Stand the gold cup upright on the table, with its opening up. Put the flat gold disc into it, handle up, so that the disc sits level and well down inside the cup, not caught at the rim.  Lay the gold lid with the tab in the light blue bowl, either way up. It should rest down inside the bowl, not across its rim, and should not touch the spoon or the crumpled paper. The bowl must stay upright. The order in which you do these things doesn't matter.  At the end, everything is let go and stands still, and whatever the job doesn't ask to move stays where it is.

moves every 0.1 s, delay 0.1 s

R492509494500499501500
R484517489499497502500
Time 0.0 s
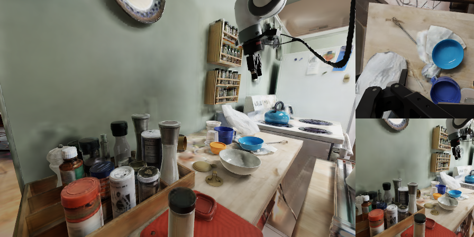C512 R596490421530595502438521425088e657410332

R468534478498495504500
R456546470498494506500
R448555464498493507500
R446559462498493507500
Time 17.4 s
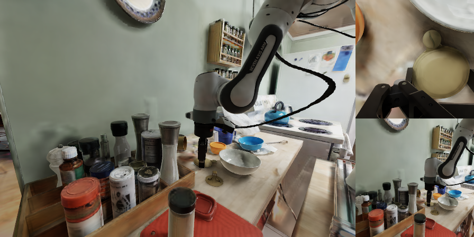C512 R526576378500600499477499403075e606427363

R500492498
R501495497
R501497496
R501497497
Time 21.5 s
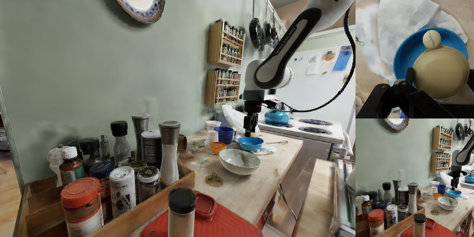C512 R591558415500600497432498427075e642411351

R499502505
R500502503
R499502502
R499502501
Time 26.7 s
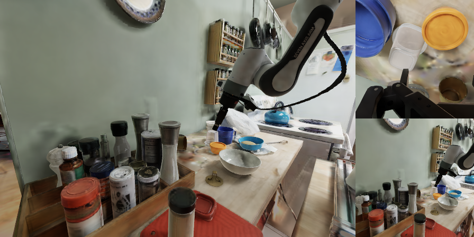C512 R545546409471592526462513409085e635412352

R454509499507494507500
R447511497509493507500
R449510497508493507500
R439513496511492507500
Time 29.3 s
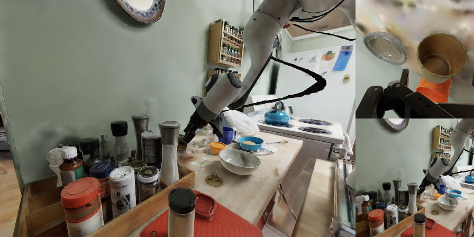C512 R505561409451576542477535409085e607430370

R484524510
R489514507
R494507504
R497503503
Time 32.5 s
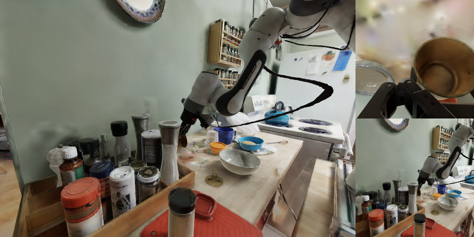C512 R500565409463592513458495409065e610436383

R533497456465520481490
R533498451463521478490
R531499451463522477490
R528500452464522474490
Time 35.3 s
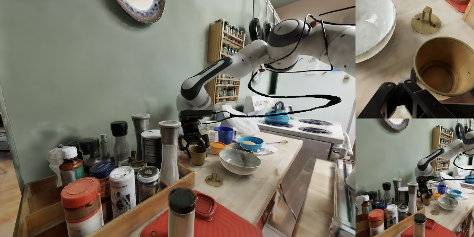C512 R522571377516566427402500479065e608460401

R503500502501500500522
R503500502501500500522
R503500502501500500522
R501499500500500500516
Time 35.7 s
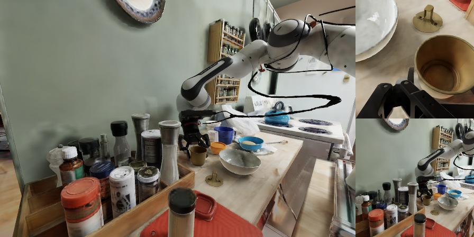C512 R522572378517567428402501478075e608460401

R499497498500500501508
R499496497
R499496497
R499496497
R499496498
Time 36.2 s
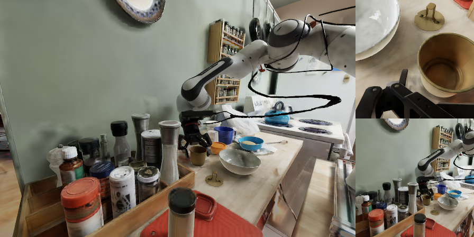C512 R523572378517567428402501478087e608460401

R499497499
R499498500
hold
R498486500
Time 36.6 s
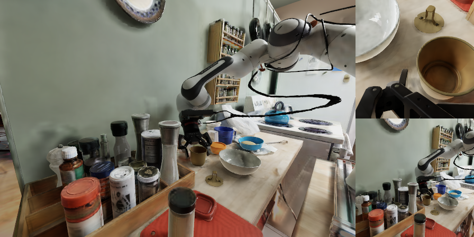C512 R523571377517567428403501477087e608459401

R496473498
R497448495502502500500
R501427492504503498500
R510432477518509495494
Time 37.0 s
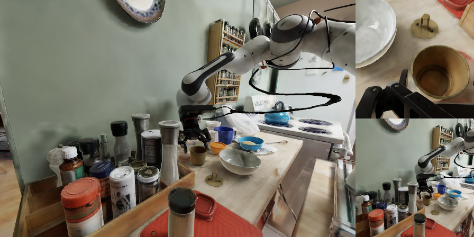C512 R521566377515568428402499478087e610456401

R518445464531514493494
R526478450542520493479
R533504444547523493484
R536521448548526496471
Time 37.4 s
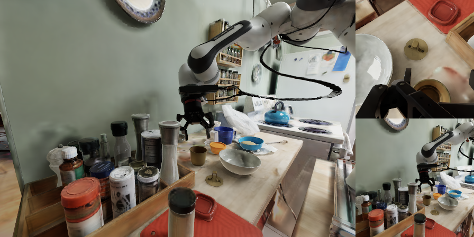C512 R521549366509584446400507494074e617434385

R534527456546526500480e515450401
R526525474540523503469
R516521486534520505475
R505510497522513505484
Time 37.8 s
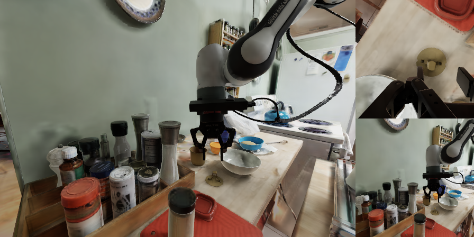C512 R531558351503599486403506522046e620419360

R497503502511507504493
R491499505504503503500
R489497506502502502500
R488497503
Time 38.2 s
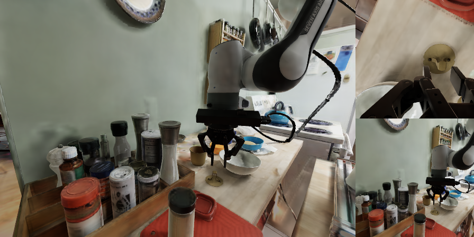C512 R534561351500600499405500531034e621417354

R489497499
R489497497
R491497497
R494499499
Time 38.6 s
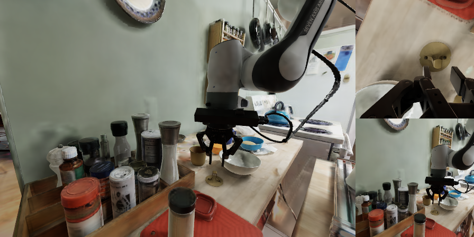C512 R532560351499600501405499532034e621417354

R497501500
R499502500
R500503500
R501503499
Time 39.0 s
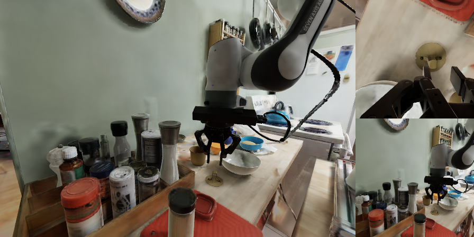C512 R531559351498600501405498531034e620417354

R501502499
R501502499
hold
hold
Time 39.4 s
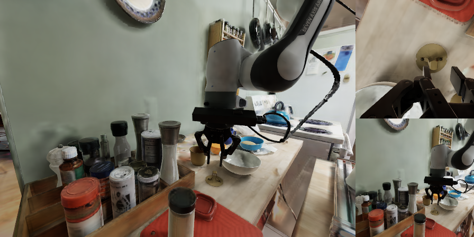C512 R531560351498600500405498531034e620417354

hold
hold
hold
hold
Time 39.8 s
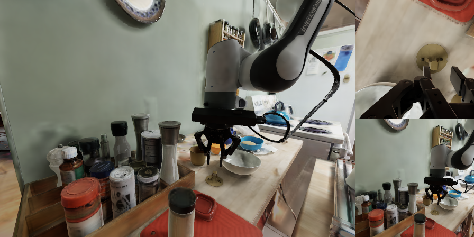C512 R531560351499600500405499531034e619418355

R500512500
R501524500
R500532500499501501500
R498535498498502501500
R496526496498502502500
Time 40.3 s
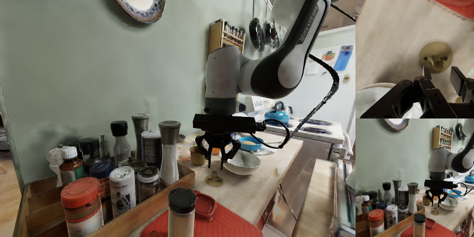C512 R532565352500600502405500531034e617419357

R495516496498501502500
R493506496499501503500
R493501497499501503500
R494499497500500503466
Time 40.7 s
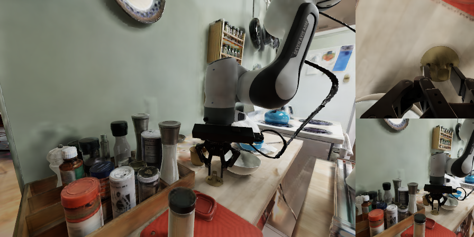C512 R532571352501600500405501532034e613422360

R495499497499500503466
R497500497500500502469
R499501499500500501478
R501501499500500501486
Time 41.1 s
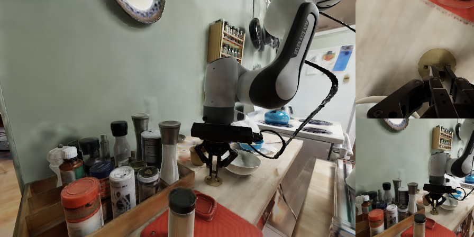C512 R531570351499600500405499532014e613422360

R502501499500500500486
R502501500500500500486
R503501500
R503501500
R503501500
R503501500
R503501500
R503501500
R503501500
R503501500
R503501500
R503501500
R503501500
R503501500
R503486500
R503472500
R500446509500497500490
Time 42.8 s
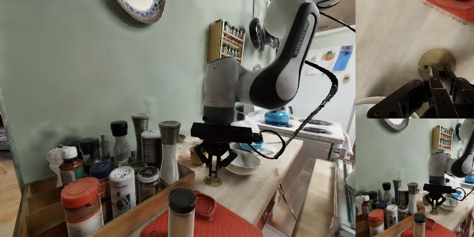C512 R530570351498600500405498532014e613422360

R497423519500493499490
R491425546502484499490
R484435566503477499490
R481461571501474499490
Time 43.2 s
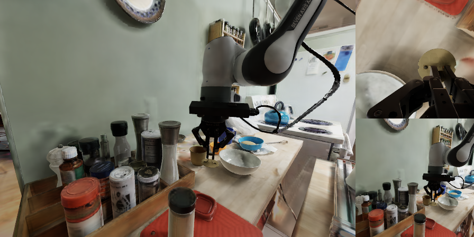C512 R528554358497600500403497526014e621417355

R478483568498474498490
R482506547497480498490
R485522528496486497490
R489521510496491497490
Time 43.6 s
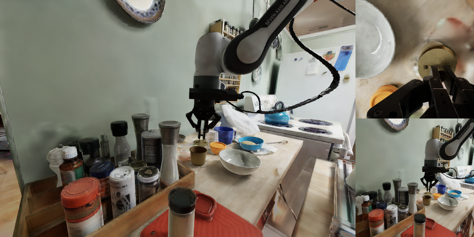C512 R524548378497600503400497505014e623417358

R490512501497494498490
R489501500498495500490
R489495501499496500490
R490492501499497501490
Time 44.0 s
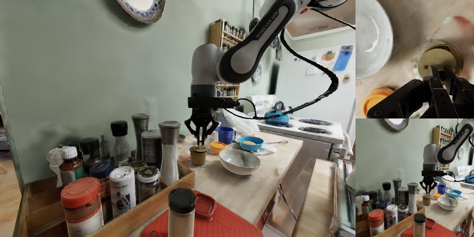C512 R523554379499600500400499501014e619420364

R491493501499497500490
R494495500
R497497499
R499499498
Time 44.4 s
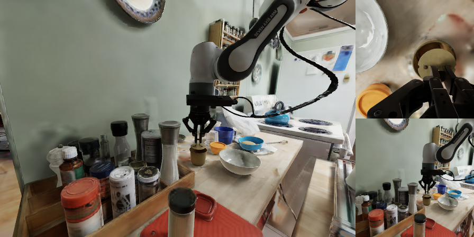C512 R521553380498600501400498499014e619420364

R501500497
R501500497
R501500498
hold
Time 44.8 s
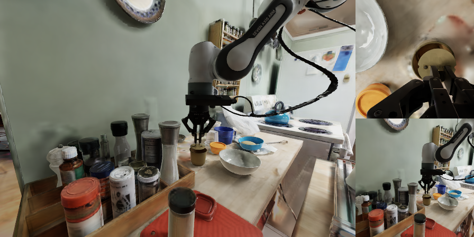C512 R521553379499600500400499498014e619421365

hold
hold
hold
R502502501
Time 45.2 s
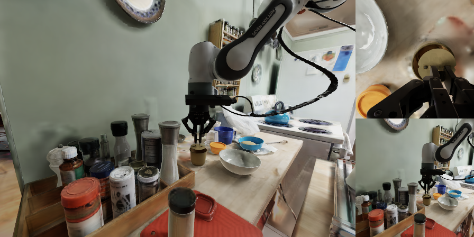C512 R521553379499600499400499498014e618421365

R503505501
R503507501
R503508501
R503507501
R502505502
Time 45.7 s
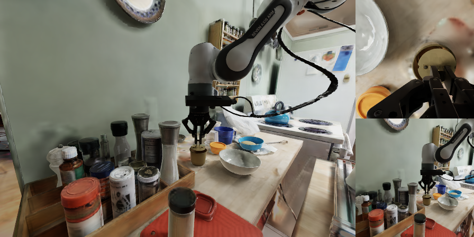C512 R521554378500600498400500498014e618421365

R502503503
R501502503
R501502503
R501502503
R501505503
R501508503
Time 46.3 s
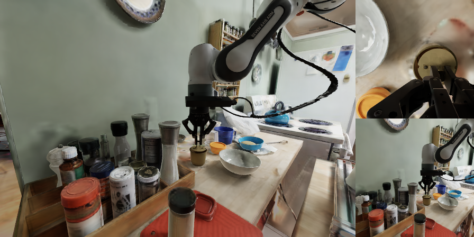C512 R521554378500600498400500498014e618421366

R501508502
R500510501
R500510500
R499510499
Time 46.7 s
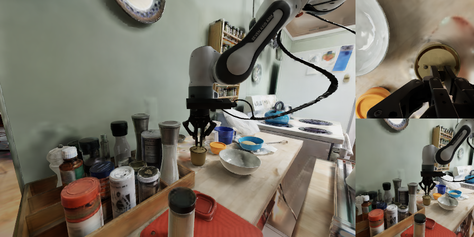C512 R522556379500600498400500498014e617422366

R499510499
R499511499
R499510499
R498511498
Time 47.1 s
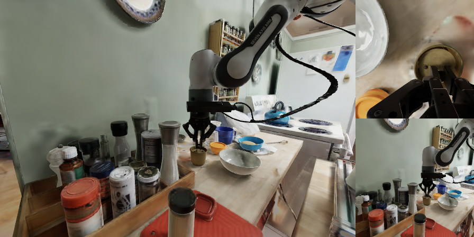C512 R522559379500600498400500497014e617423368

R498511498
R498510498
R498511498
R498512498
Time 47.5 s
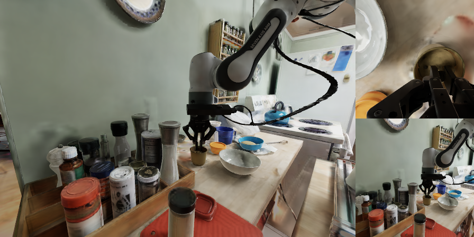C512 R522561379500600498400499497014e616424369

R499515498
R499516498
R499515498
R500500500500500500490
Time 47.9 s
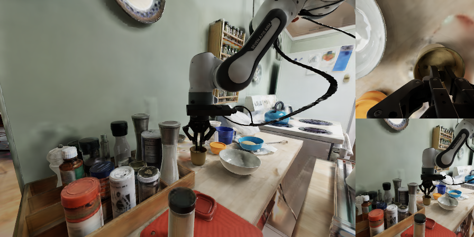C512 R522561380499600500400499497014e615424368

hold
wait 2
R500500500500500500514
R500500500500500500513
R500500500500500500513
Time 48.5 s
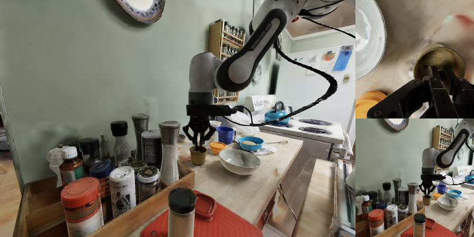C512 R522561380499600500400499497017e615424368

R500500500500500500506
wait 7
R500488500
R500476500
R500460500500500500514
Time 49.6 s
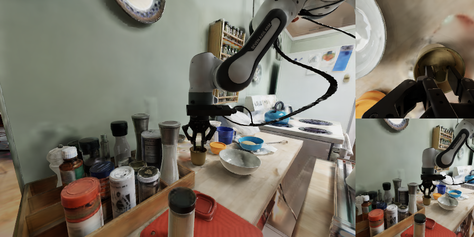C512 R521561380499600499400499497027e616423368

R501447500500500499514
R504445500501500499527
R505447499502500499518
R507455498501500498531
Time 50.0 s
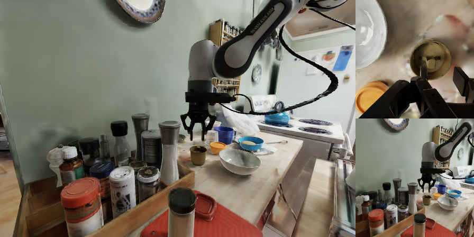C512 R520549380498600499400498497044e620420364

R507461498501500498524
R506464498500500498532
R505465498500500498523
R505474498500500498515
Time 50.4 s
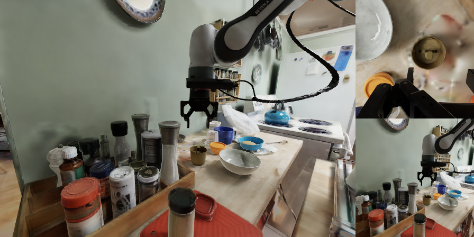C512 R520539380498600500400498497077e624416358

R505482498500500499506
R505489498
R505493497
R505494497
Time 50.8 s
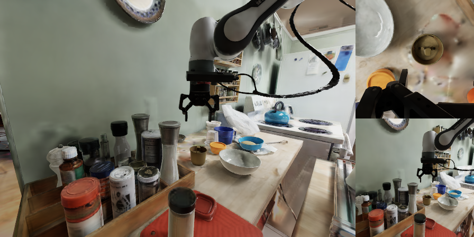C512 R520535380498600500400498497088e626415355

R505494497
R504494498
R503495499
R502497500
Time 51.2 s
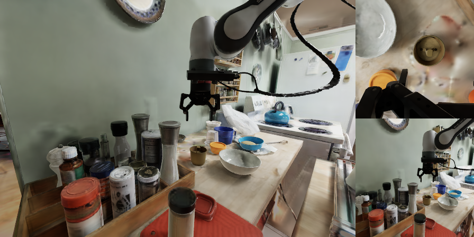C512 R521534380499600499400499497088e626415355

hold
hold
hold
hold
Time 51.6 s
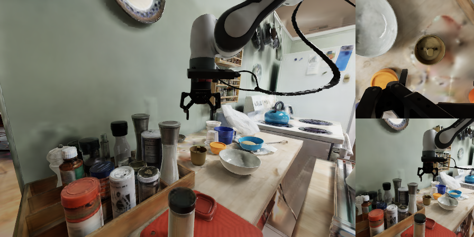C512 R522533380499600500400499497088e627415354

hold
hold
hold
hold
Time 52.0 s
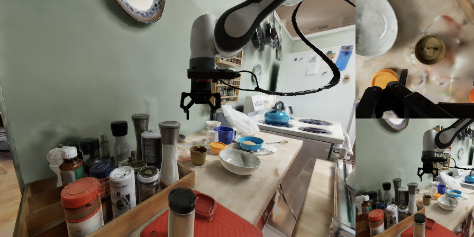C512 R522533380499600500400499497088e627415354

hold
hold
hold
hold
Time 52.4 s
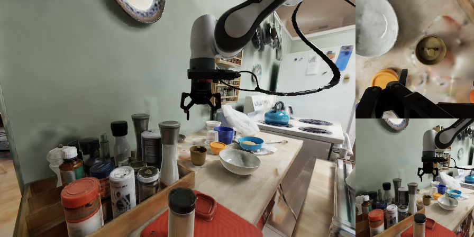C512 R522533380499600500400499497088e627415354

hold
hold
hold
hold
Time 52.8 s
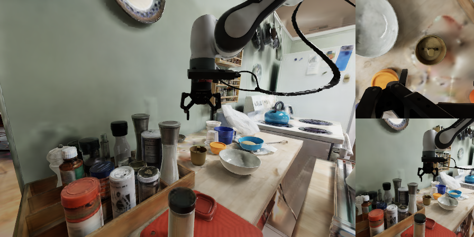C512 R522533380499600500400499497088e627415354

done
